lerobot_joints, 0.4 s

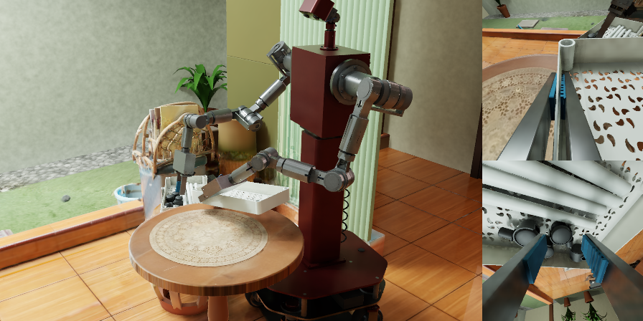R joints 139 -90 64 46 26 -76 13, 504 -299 -21, 21 18 -96, -10 98 17, 44. L joints -106 -92 143 -85 -13 43 9, 489 9 73, 46 -64 -62, -85 -52 -9, 4. Camera 950 1678 847, -32 -88 -34, -94 34 0
{"right_j1.pos": 138.8, "right_j2.pos": -89.6, "right_j3.pos": 63.6, "right_j4.pos": 45.5, "right_j5.pos": 26.2, "right_j6.pos": -75.9, "right_j7.pos": 13.1, "right_grip.pos": 59, "left_j1.pos": -105.7, "left_j2.pos": -91.6, "left_j3.pos": 142.9, "left_j4.pos": -84.6, "left_j5.pos": -13.2, "left_j6.pos": 43.4, "left_j7.pos": 9.0, "left_grip.pos": 5}

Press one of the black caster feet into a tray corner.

{"right_j1.pos": 139.3, "right_j2.pos": -90.8, "right_j3.pos": 63.0, "right_j4.pos": 39.7, "right_j5.pos": 25.8, "right_j6.pos": -70.9, "right_j7.pos": 11.7, "right_grip.pos": 60, "left_j1.pos": -105.7, "left_j2.pos": -91.6, "left_j3.pos": 142.9, "left_j4.pos": -84.6, "left_j5.pos": -13.2, "left_j6.pos": 43.4, "left_j7.pos": 9.0, "left_grip.pos": 0}
